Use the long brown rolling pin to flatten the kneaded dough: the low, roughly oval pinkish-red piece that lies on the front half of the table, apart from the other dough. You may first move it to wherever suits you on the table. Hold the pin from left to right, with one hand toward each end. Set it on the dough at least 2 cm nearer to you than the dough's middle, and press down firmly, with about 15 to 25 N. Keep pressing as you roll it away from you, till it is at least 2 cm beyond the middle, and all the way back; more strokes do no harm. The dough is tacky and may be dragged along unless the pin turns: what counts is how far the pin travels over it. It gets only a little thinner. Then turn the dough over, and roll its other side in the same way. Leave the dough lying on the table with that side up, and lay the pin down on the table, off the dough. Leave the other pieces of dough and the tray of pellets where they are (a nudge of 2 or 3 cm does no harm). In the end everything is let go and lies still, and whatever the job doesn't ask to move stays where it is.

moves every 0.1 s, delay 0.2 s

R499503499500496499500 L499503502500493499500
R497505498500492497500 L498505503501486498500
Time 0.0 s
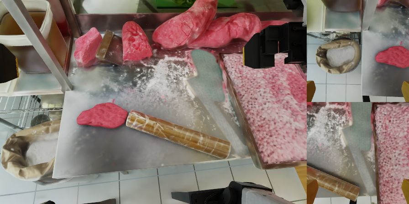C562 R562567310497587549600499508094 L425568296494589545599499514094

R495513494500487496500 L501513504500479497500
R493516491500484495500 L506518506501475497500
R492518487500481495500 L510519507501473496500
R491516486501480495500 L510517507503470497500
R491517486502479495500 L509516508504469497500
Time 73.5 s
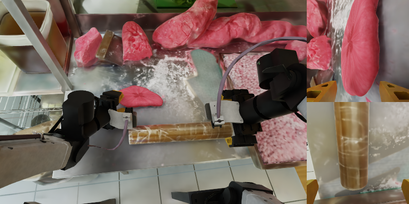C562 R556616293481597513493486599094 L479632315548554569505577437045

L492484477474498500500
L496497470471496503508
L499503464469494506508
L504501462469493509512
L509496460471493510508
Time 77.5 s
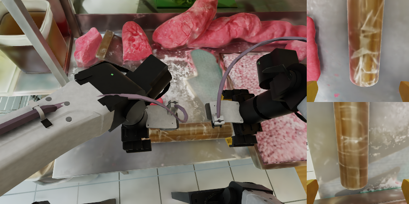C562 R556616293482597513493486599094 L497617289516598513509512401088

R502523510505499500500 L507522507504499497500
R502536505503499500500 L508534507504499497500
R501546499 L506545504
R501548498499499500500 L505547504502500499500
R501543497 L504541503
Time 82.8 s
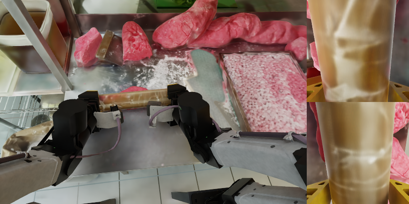C562 R519630321473549583494413550058 L459632315508554584509583446058

R513531484491502492490 L495523484492501507490
R513533483489502492490 L495525483491501507490
R514535482488501491490 L495527481490501507490
R514537480488501491490 L495529480488502507490
R514538480487501491490 L495530479488502507490
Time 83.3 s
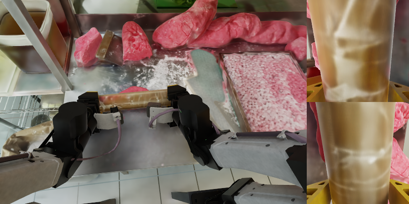C562 R519630321473547584494412548058 L459633314508552585509585448058

R514537480487502491490 L494530479487502507490
R514537480486502491490 L495530479487502507490
R514537481486501491490 L494530480487502507490
R514537481486501491490 L494530480487502507490
R514537480486501491490 L495530480487502507490
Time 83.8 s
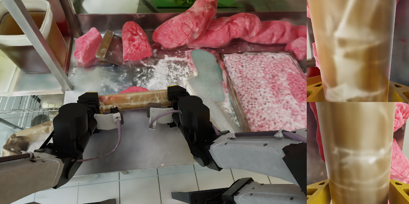C562 R519630321473547584494412547058 L459633314508551586509585449058

R514537480486501491490 L495530479487502507490
R514537480486501491490 L495530480487502507490
R514537480486501491490 L494530480487502507490
R516543475480501489490 L494538472479502507490
R518550469473501488490 L493546464471502507490
R518548468467501488490 L493544464466502506490
R518547467462501487490 L493543462461502505490
R517546466458500488490 L493541462457502504490
R517545465455500488490 L493540460454503503490
R517543463454500489490 L493536461454503502490
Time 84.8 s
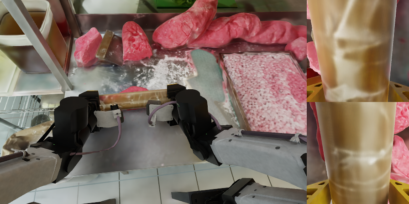C562 R519631321475556579493417556058 L459633315508559580509580440058

R517541462453500489490 L494533460454503501490
R516539462454500490490 L495530461455503501490
R515536462454499490490 L496527462456503500490
R514533462455499491490 L496524464457502500490
R513530463456499492490 L496522465458502499490
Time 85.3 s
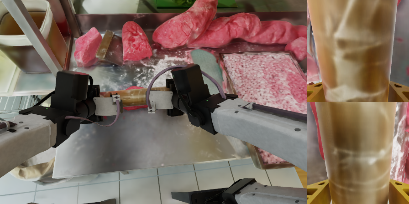C562 R519631323478578558491439579058 L460633317510581558511557419058

R513528463457500492490 L495519466459502499490
R512526463457500493490 L495517466460501499490
R511524464458499493490 L496516467460501499490
R510522466458499494490 L496513469461501498490
R509519469459499494490 L496511472462501498490
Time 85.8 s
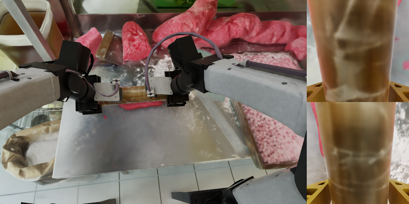C562 R519631326481593531490467594058 L460632319513594530512529405058

R507517472461499495490 L496509475463500498490
R506515474462499495490 L497508478465500498490
R505513476463499496490 L496506480466500498490
R503513484467499497490 L496506489470500498490
R500514493472499498490 L496506498475500498490
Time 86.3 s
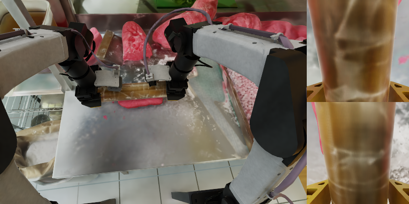C562 R519631329484599502490497599058 L459632322516599500511498401058

R500513491479499499490 L496506496482499499490
R498515498484499500490 L497507501487499499490
R497516503488499501490 L497508507491499499490
R496516508490499501490 L497509513493499499490
R496516506493499501490 L497509511496499499490
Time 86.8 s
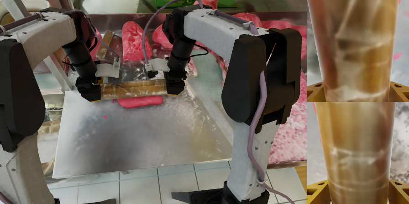C562 R519631331487597480491519598058 L459633324518596479510477403058

R495517508494499502490 L497510513498499499490
R495518511495499502490 L497511516498498499490
R495518511496499502490 L498511516
R495518512497499503490 L498511517
R494519514499499503490 L498512519
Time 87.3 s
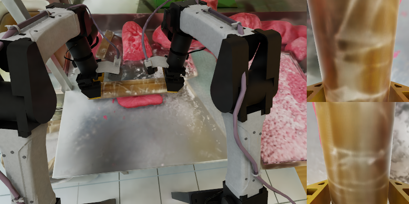C562 R519631332488595471492528596058 L459633325518594470510468406058

R494519513499499503490 L498511519503499499490
R494519513500499503490 L498511519503499499490
R494519513500499503490 L498512518503498499490
R494519513500499503490 L497512518503498499490
R494519513499499503490 L498512518503498499490
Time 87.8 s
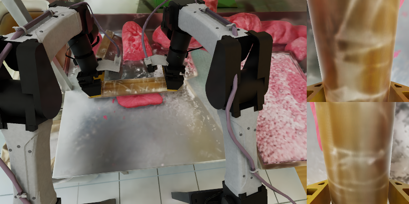C562 R519631333488594468492531595058 L459633326518593467510465407058

R493519514500499503490 L498512518503498499490
R493519514500499503490 L498512519504498499490
R493519512501499504490 L498511518504498499490
R494519511501499504490 L498511517504498499490
R494519510501499504490 L498511515504498499490
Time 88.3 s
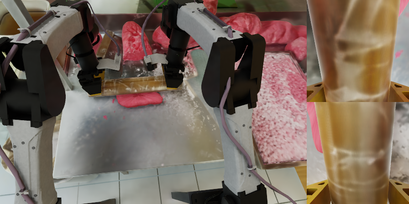C562 R519632335489594467492533594058 L459634328519592466510464407058

R494518509501499504490 L498510514504498499490
R493518509501499504490 L498510514504498499490
R494518509501499504490 L498510514504498499490
R494518509501499504490 L498510514504498499490
R494518509501499504490 L498510514504498499490
R494522508504499504490 L498514512507498499490
R494526507507499504490 L498517510510498500490
R493525508513499505490 L499516512516498500490
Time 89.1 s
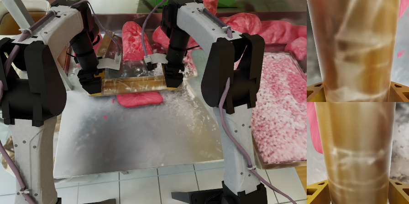C562 R519632335489594467492533594058 L459634328519592466509464407058

R493524509518500505490 L498515514521498501490
R495523506519500504490 L497513512522498502490
R497522504519500502490 L497511509523498502490
R498523502519500501490 L497509507523499503490
R499522500518501500490 L497508505522499504490
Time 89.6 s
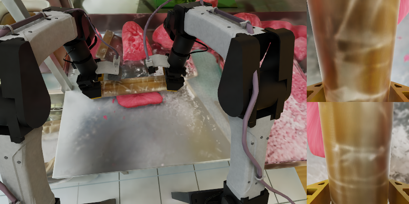C562 R518631335483597485490514599058 L459635327519597482511480403058

R500522497517502500490 L497507502521500504490
R501522495516502499490 L497507499520500504490
R503522492515502498490 L497507496519500504490
R504522489514503498490 L497507493518500504490
R505523487513503498490 L497507491517501505490
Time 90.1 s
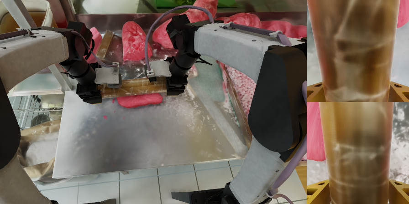C562 R518631334479597512489485598058 L459635326517598510513508401058

R507523484512504497490 L497507488516501505490
R508524482511504497490 L497508485515501505490
R509526480510504497490 L497509482514501506490
R510528478509504497490 L496511480512501506490
R511529476508504496490 L496512477511501506490
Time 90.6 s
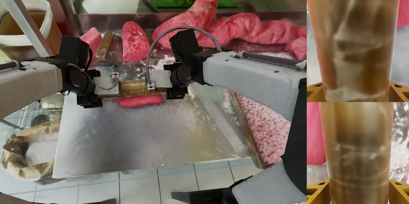C562 R518630332477589539488458590058 L459634325514592538513536408058

R512531474507504495490 L496515474510502506490
R514533471505504495490 L496518470508502507490
R516537469504504494490 L495522467506502507490
R518540466502504494490 L494526463504502508490
R519542462500504493490 L494529459502502508490
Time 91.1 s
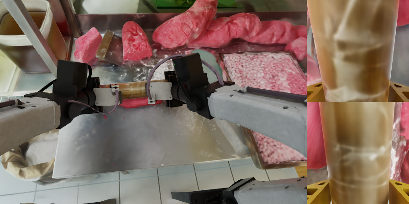C562 R518630330474575561490435575058 L458634324510578561512560421058

R521544459498503492490 L495532454500502508490
R521544457497504492490 L495533453498502507490
R522544456496504492490 L495531454498503507490
R522545454493504492490 L496532453495503507490
R523546454490504491490 L497534452492503506490
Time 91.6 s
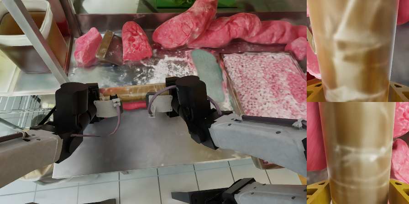C562 R518630326472557577492419557058 L458632320507561579510578438058

R523545460487504491490 L497534458488503506490
R523546462485504490490 L497536459486503506490
R524547463484504490490 L497537460485503506490
R524547462484504489490 L497538460485503506490
R524546464483504489490 L496538461484503506490
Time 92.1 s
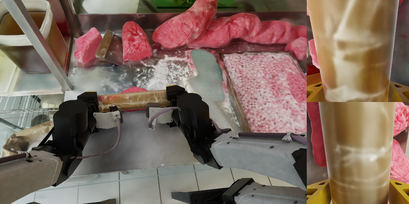C562 R518631320471549582493414550058 L458633314506554584509584446058

R524547465483504489490 L497538463484504506490
R524549465482503488490 L497538464483504507490
R524550464482503488490 L498539465483504507490
R523549466481503488490 L497538466483504507490
R523549468481503488490 L497538468483504506490
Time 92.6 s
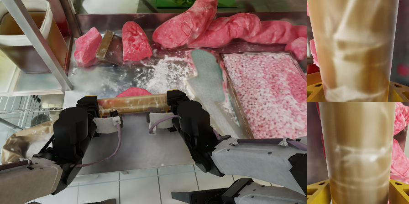C562 R519631317472548583493412548058 L459633311506552585509585448058

R522548469481502488490 L496537469482503506490
R522548470481502488490 L496537469482503506490
R522548470481502488490 L496537469482503506490
R522547470481502488490 L496537470482503506490
R522547470481502488490 L496537470482503506490
R522547470481502488490 L496537470482503506490
R522547470481502488490 L496537470482503506490
R517537480481502490490 L498528478483503504490
R512527489482503493490 L499519486484503503490
R510524491477503493490 L500517489479503502490
R509522493473502493490 L500515491475503500490
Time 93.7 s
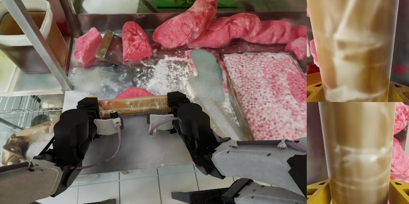C562 R519632316472548583494413548058 L459634311506552585508585447058

R508520494470502494490 L500513493473503499490
R507518494470501495490 L501512493472503499490
R507518493470501496490 L502510493472504498490
R506517492470501496490 L502508494473503498490
R504513495472501497490 L502505497475503497490
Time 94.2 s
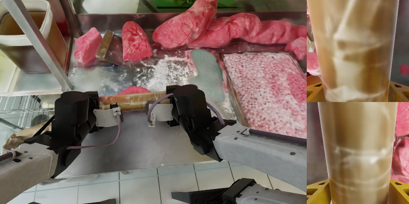C562 R519631319475564572492424565058 L459633313507568573510573432058

R502509498474501498490 L503501500477503496490
R501507498474501498490 L502500501478503496490
R500506499475501499490 L503498501478503496490
R500506498475501499490 L503497501478503496490
R500506498475501499490 L502497501478502496490
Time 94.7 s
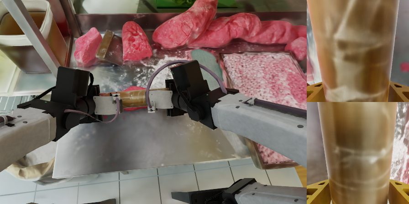C562 R519631322478582553490444582058 L459633316509584553511552415058

R501506493479501499490 L502498495482502497490
R501506488484501499490 L502497491487502497490
R503502485487501499490 L501494487490501498490
R503498483487501499490 L501490485490501498490
R503489482487501499490 L501481484490501498490
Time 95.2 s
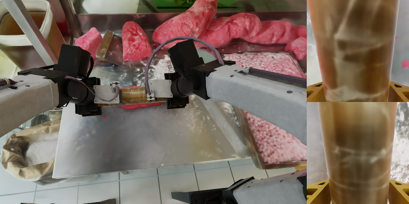C562 R519630324480591537489461591058 L459632318511593536512535407058

R503480483489501500490 L500471485492501498490
R502474481492502501490 L501466482495500498490
R502470478496502501490 L502462481
R503474469497502501490 L503467471499500498490
R504478462497503501490 L504471463499499498490
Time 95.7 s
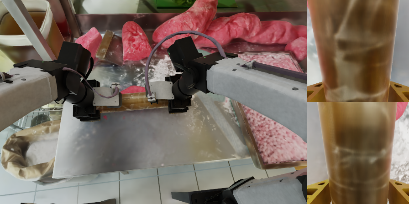C562 R520629317481595523489475596058 L460631310513597522512521403058

R504488465496503501490 L503480466
R504496460494503501490 L503488460497499498490
R504499457493503501490 L504491458496499498490
R503497464495503502490 L503489466
R501499468496502502490 L504490471
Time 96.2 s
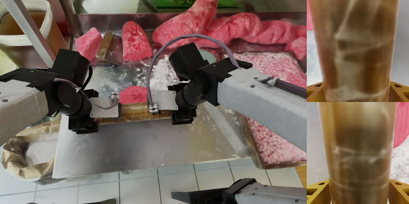C562 R521625305482597519489479597058 L461627298514597518512516402058

R500502473498502503490 L504494475501500498490
R499509478499502503490 L504501481502500498490
R497512484500502503490 L504505488504500498490
R497513493501501503490 L503506496505500497490
R496511498502501503490 L502504502506500498490
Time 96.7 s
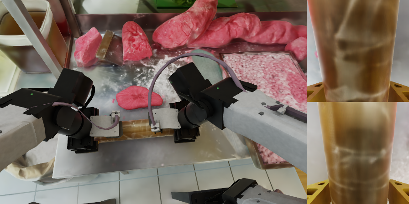C562 R522629292482598512489485598058 L463631286514598511511510401058

R496508501503501503490 L502501505507500498490
R496504503503501503490 L502497507507500498490
R497503502502501502490 L501497506506500498490
R497503502 L501496505505500498490
R497505501 L501498504505500499490
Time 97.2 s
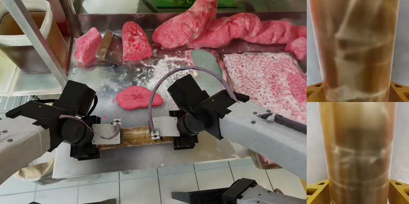C562 R523634290482598512489486598058 L463636283515598511512509401058

R497506499 L500499503504500499490
R498506499499501501490 L500499502503500499490
R499507498 L500501501
R499506498
R499505498
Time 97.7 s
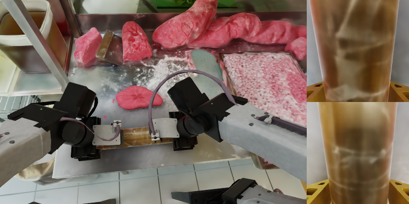C562 R523636290482597513489485598058 L463637283514598512512510401058

R499504498499501500533 L500500501502500499532
R499504498499501501533 L500501501502500499532
R499503498499501501528 L500500501502500499527
R499503498
R498501499 L500497500
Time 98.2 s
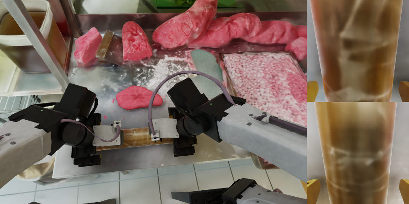C562 R523637290482597513489485598089 L463638283515598513512511401088

R498501499 L500497499
L500497499
R499500499 L499498499
L499498499
hold
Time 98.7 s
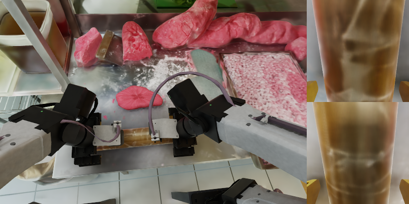C562 R523638289482597513491485598090 L463638283515598514512512401088

hold
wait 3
R503496496498500498500 L499496494497500501500
R505491492496500497500 L498491490495500501500
R506480491496500497500 L497480489495500501500
R505467492496500497500 L497469491495500501500
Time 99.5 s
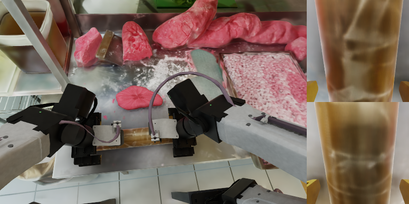C562 R523638289481597512490486599090 L463638283516598514511512401088

R502451497499499499500 L498456496498501501500
R502442500501498500500 L498449497498502501500
R509439500503497500500 L491446496500503501500
R517438499504496500500 L484445496501503501500
R524442502507498501500 L476449498504500501500
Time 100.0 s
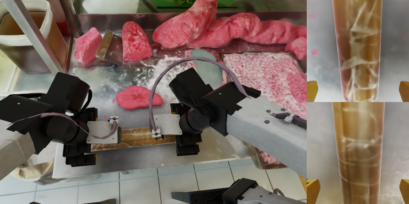C562 R523626288483598510490488599090 L463624282516598513510512401088

R527446506509500502500 L473453500506498501500
R519463502506500501500 L481470498503498501500
R510477499503498500500 L490484497
R504487496501497499500 L497494497
R503488498502497500500 L498495499
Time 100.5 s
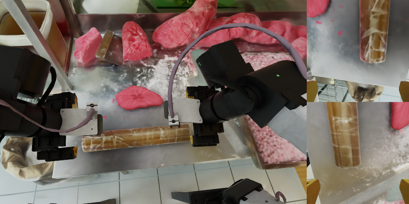C562 R530609291480596518493480598090 L455608283515596522512521403088

R501488499503497500500 L499495501
R501488500503498500500 L499495502
R500488501503498501500 L499495502
R501491502 L499497502
R501495500
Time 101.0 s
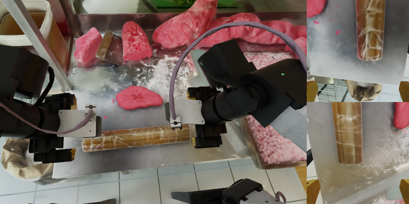C562 R531608290481597518491481598090 L455606282515597521511520403088

hold
hold
hold
hold
hold
